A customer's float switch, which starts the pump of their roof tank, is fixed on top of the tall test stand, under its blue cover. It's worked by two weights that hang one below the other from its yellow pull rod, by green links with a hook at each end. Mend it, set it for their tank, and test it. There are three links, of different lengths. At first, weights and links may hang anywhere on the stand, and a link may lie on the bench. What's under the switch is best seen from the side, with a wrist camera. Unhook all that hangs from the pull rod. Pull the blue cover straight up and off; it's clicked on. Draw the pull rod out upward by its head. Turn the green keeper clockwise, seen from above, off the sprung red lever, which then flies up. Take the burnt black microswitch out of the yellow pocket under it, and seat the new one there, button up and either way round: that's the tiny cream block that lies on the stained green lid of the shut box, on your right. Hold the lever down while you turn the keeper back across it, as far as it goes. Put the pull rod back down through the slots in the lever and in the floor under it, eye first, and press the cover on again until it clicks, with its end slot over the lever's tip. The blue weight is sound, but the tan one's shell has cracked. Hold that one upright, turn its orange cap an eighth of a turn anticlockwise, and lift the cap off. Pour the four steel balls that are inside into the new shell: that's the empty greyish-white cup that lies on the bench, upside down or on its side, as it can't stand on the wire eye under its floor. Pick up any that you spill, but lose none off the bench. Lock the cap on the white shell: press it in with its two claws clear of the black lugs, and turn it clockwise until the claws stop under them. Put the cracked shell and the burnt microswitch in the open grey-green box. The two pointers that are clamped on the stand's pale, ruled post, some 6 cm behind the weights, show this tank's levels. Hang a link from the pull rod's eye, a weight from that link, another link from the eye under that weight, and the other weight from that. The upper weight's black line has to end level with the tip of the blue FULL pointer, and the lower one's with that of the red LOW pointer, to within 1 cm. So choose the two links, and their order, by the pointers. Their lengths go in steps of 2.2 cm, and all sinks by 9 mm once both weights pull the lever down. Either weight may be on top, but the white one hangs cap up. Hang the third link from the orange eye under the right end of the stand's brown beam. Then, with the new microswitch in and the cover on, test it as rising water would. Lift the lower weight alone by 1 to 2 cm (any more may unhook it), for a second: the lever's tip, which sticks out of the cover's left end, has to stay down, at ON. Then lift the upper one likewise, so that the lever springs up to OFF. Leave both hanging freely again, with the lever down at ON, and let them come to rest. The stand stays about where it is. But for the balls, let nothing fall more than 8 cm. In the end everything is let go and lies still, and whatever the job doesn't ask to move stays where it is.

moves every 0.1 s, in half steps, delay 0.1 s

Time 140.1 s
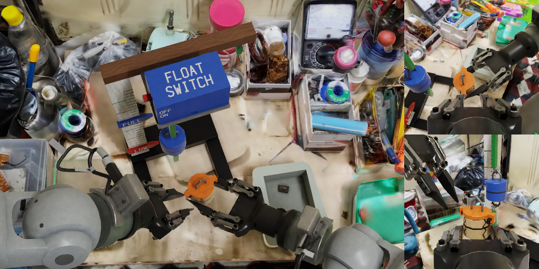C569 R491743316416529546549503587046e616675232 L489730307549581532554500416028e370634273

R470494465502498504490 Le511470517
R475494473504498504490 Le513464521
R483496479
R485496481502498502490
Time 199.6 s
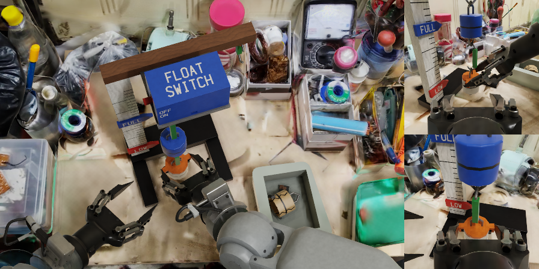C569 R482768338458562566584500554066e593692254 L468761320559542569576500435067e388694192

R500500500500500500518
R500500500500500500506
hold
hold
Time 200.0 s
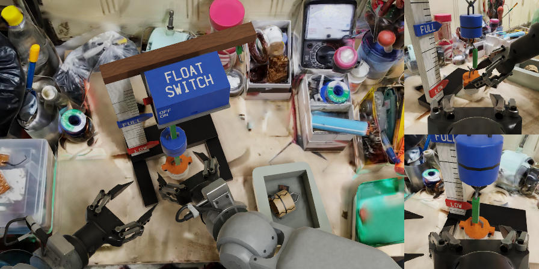C569 R482768338458562566584500554084e594691254 L468762320559542569576500435067e389695193

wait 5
R513480481 L515512517
R526462461 L530524535
R521472471 L525516525
R517470483 L525522527
R517460483502500500500 L536530540
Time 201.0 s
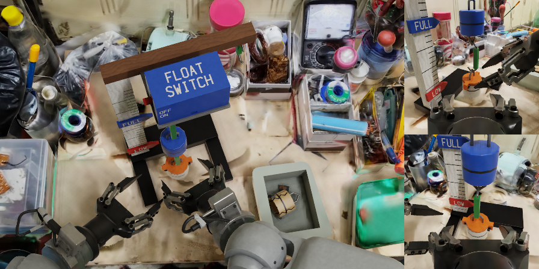C569 R485763332457562566584500554084e598689251 L472766325559542569576500435067e394700198

R517462485504500502500 L538524540
R512452493508500504493e521490477 L529524531
R508434500512500507493e521490475 L529526531
R504436504510500506495 L527518529
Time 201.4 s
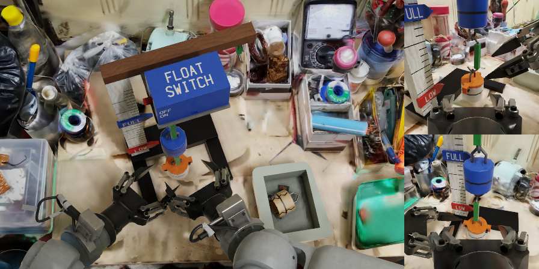C569 R486755329456558568584500555081e602686248 L478770332559542569576500435067e399704204

R504436504512500507492 L525516527
R506428502514500507493 L525518527
R506432500512500507495 L527516527
R504438504512500507495 L513510515
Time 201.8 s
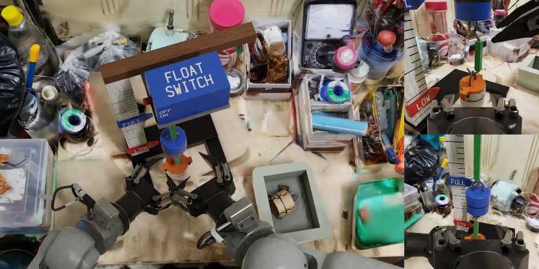C569 R486740330452549573583499555072e606683245 L484774338559542569576500435067e404707210

R502444506510500506500e511496482 L504502504
R493466520508500504500e494510492
R487488531
R489498524
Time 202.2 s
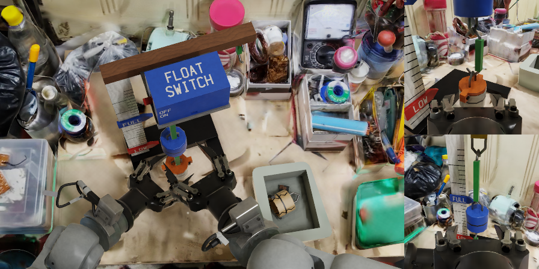C569 R485733332450544575583499556068e607683244 L484775339559542569576500435067e406707212

R491500522
R491506522
R491506522
R493504518
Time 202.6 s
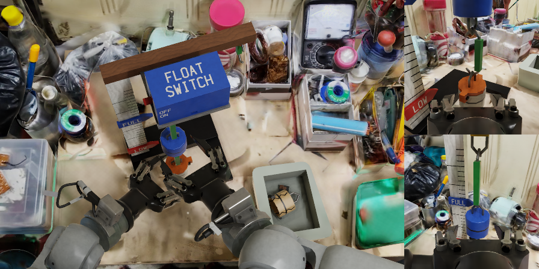C569 R483734335450544575583499556068e604685246 L485775339559542569576500435067e406707212

R495502516
R495502514
R495502514
R495502514
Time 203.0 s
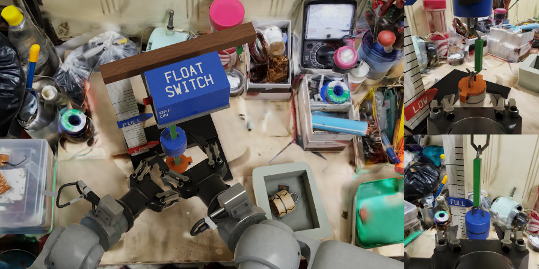C569 R481735337450544575583499556068e602686247 L485775339559542569576500435067e406707212

R497502514
R498500510
R500498508
R502496506
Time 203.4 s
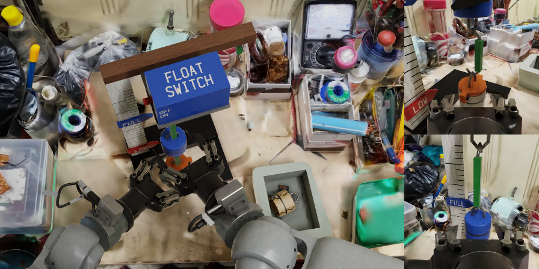C569 R481736338450544575583499556068e601687248 L485775339559542569576500435067e405707212

R502496504
R502496504
R502496504
R502496504
R502496504
R502496504
R502498504
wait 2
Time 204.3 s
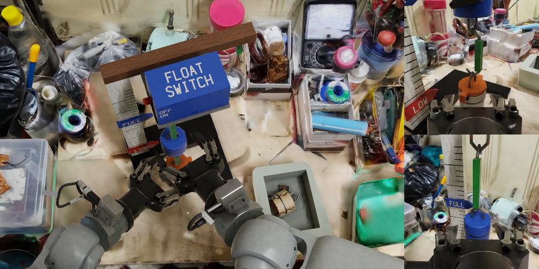C569 R481736339450543575583499555068e601687248 L485775339559542569576500435067e405707212

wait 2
L500500500500500500460
L500500500500500500460
L500500500500500500460
L500500500500500500460
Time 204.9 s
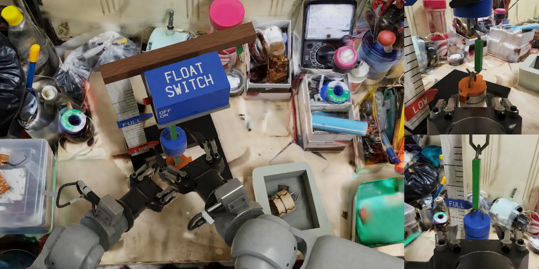C569 R481736339451543575583499555068e601687248 L485775339559542569576500435046e405707212

L500500500500500500460
L500500500500500500460
L500492500
L500486500
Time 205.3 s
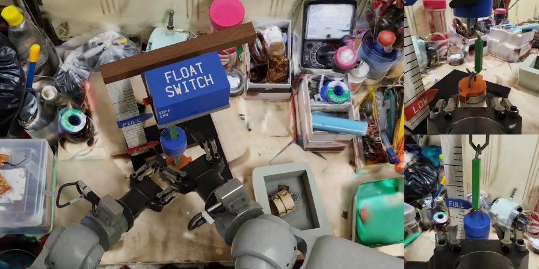C569 R481736339451543575583499555068e601687248 L485774339559542569576500435046e405707212

L500482500
L500482500
L498488502
L498494502
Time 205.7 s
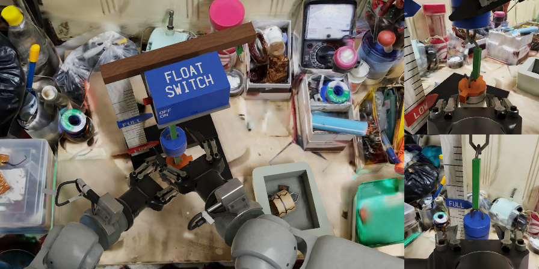C569 R481736339451543575583499555068e601687248 L485771339560542569575500434046e404707211

hold
hold
hold
hold
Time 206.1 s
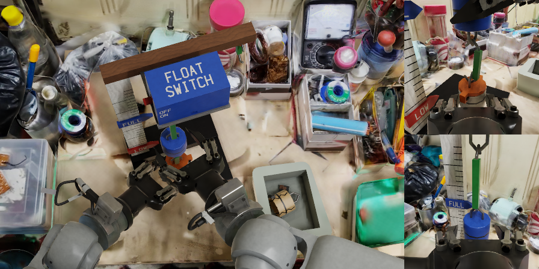C569 R481736339451543575583499555068e601687248 L485771339559542569576500435046e404707211

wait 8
R500500500500500500460
R500500500500500500460
R500500500500500500460
R500500500500500500460
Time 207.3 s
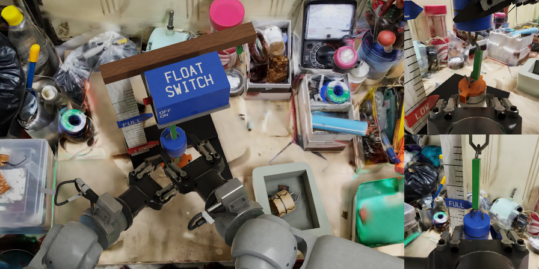C569 R481736339451543575583499555048e601687248 L485771339559542569576500435046e404707211

R500500500500500500460
R500500500500500500460
R500492500
R500486500
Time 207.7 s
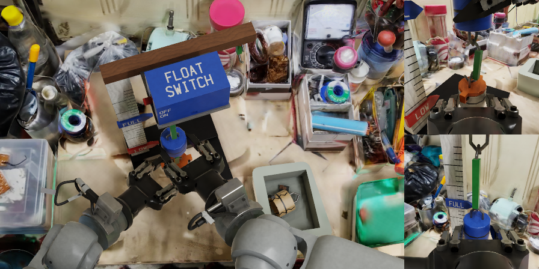C569 R481736339451544575583499555048e601687248 L485771339559542569576500435046e404707211

R498478500
R498476500
R498482500
R500492500
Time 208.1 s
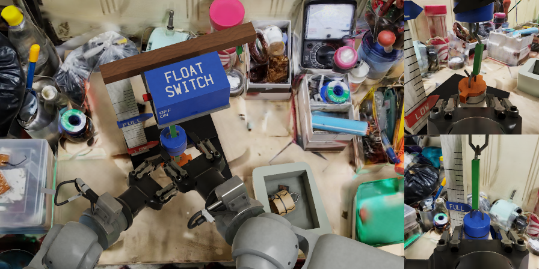C569 R481733339451544575583499555048e602687248 L485771339559542569576500435046e404707211

R498494502
R498494502
R498494502
R498496500
R498496500
R498496500
R498496500
R498496500
R498496500
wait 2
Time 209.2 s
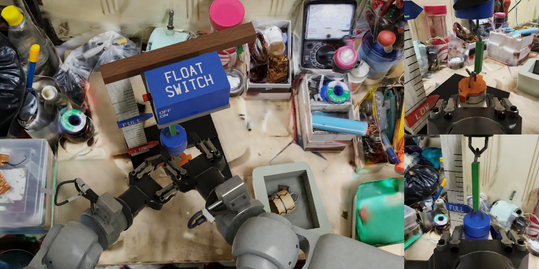C569 R481732339451544575583499555048e602686248 L485771339559542569576500435046e404707211

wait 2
R500504500 L500506500
R500510500 L500510500
R500510500 L500512500
R498512496 L500512500
R498514496 L502514498
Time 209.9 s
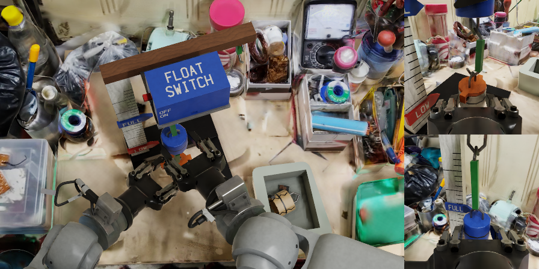C569 R481733340451543576583499555048e602687248 L484772339559542569576500435046e405707211

R498514496 L502514496
R498514496 L502514496
R498514496 L500514496
R498510496500500500520 L502512496500502502521
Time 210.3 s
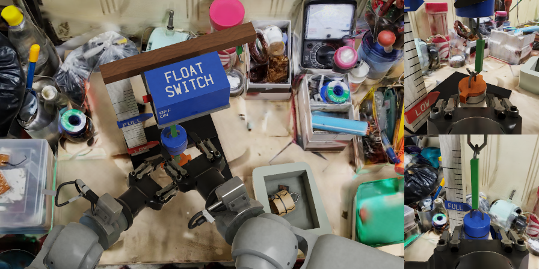C569 R481735340451543576583499555048e601687248 L484774340559542569576500435046e405707212

R500508496500500500520 L502508496500502502521
R500508496498500500517 L502506496500500502518
R500510494498500498505 L502504496500500500505
R500510494 L504504496
